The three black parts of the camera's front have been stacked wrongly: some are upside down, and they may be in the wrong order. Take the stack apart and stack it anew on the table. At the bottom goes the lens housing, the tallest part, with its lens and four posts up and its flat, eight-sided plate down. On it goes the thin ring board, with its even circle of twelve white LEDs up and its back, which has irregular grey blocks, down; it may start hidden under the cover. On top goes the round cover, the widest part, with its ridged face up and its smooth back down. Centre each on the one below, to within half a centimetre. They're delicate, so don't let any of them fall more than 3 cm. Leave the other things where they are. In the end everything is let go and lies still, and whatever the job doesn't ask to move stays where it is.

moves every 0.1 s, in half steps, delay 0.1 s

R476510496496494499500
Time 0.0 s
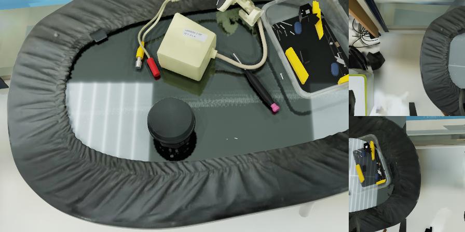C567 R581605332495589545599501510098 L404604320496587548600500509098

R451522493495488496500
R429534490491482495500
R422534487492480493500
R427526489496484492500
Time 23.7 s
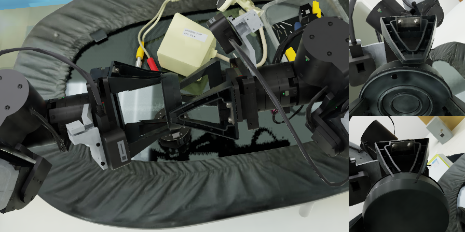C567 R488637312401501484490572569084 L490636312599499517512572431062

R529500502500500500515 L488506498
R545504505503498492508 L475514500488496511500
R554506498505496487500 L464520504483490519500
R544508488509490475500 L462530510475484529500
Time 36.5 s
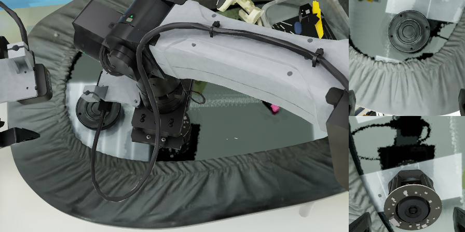C567 R485666317501600500519500598076 L437652319539589524520518404097

R509520499
R509516499
R509512499
R509510499
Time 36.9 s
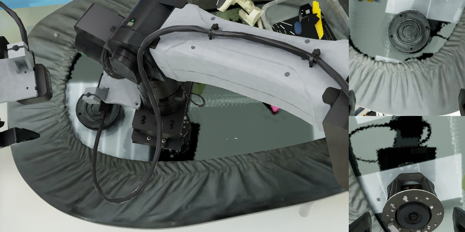C567 R485668317501600500519500598076 L437652319539589524520518404097

R510510497
R510510497
R511510498
R511510498
R511508498
R511508498
R511508498
R511508498
R511508498
R510508497
R510508497
R505504498
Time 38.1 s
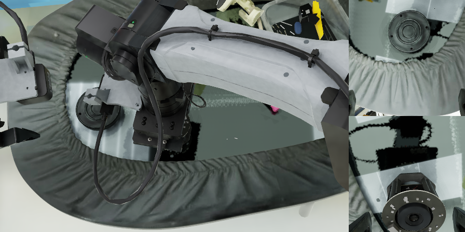C567 R486669317502600499519500598076 L437652319539589524520518404097

R504502499
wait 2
R502502501500500500495
R502502501500500500495
R502502501500500500494
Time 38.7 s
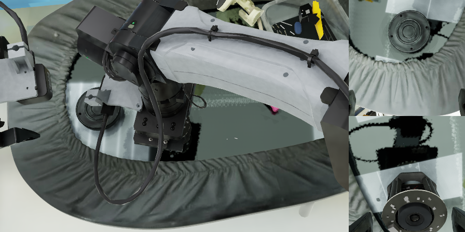C567 R486669316502600499519501598072 L437652319539589524520518404097

R503502499500500500494
R503500499500500500494
R503500499500500500494
R500498500500500500494
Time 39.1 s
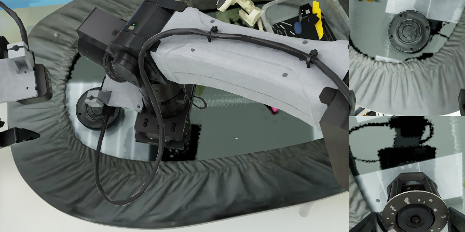C567 R486669316502600499519501598063 L437652319539589524520518404097

R500496500500500500494
R500496500500500500494
R499496502502500501494
R499496502500500500494
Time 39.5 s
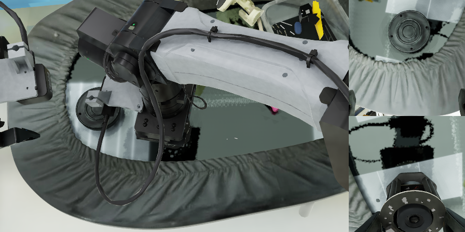C567 R486669316502600499519501598055 L437652319539589524520518404097

R499496502500500500494
R500496500500500500494
R500496500500500500495
R500496500500500500495
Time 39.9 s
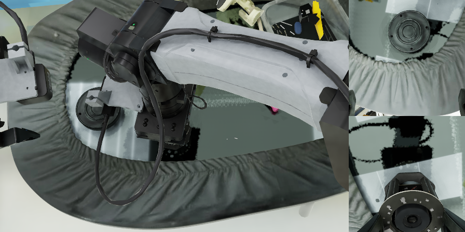C567 R486669316502600499519500598054 L437652319539589524520518404097

R500496500500500500507
hold
hold
hold
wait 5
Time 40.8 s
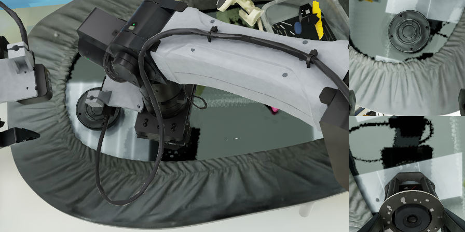C567 R486669316502600499519500598054 L437652319539589524520518404097

hold
R497498501
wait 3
R497482501 L510498497504504495500
R497466501 L517494495508508490500
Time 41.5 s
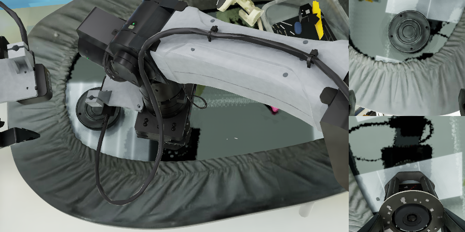C567 R486669316502600499519500598054 L437652319539589524520517404097

R498448499495504513500 L530490494515512482500
R505442493489506524500 L539484497521516476500
R510444489485508537500 L547480498525520473500
R508436490483510549500 L551478501527522471500
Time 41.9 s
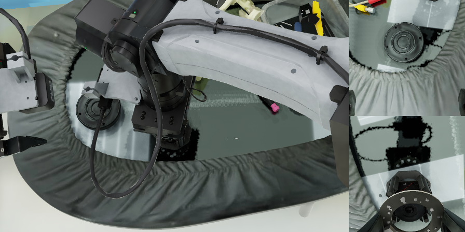C567 R487664317497600496522505597054 L442651317549583527517521404097

R495438490482510557500 L552476503528522470500
R482446490482508562500 L554476504528522470500
R477454488482508562500 L554474502530522470500
R477456488482508564500 L556472503530522468500
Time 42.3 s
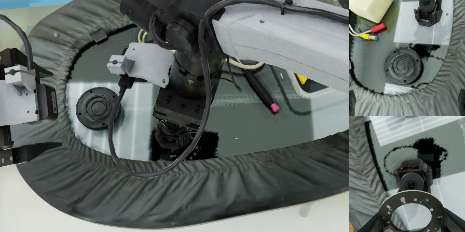C567 R490658316475596487527520594054 L449649315562572531513529405097

R474450491483508566500 L554470502532522469500
R473444493485508567500 L554468504532522469500
R473440493484508569500 L554468502532522469500
R474438491484508569500 L554466502530522468500
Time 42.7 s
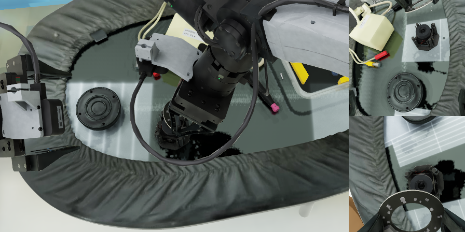C567 R490656314451585481527535590054 L456647314574559532509539408097

R475438491484510569500 L552466502530520468500
R475434493486510569500 L552464503531520466500
R475432493486508569500 L552464503531520466500
R476428496488508570500 L552462503531520466500
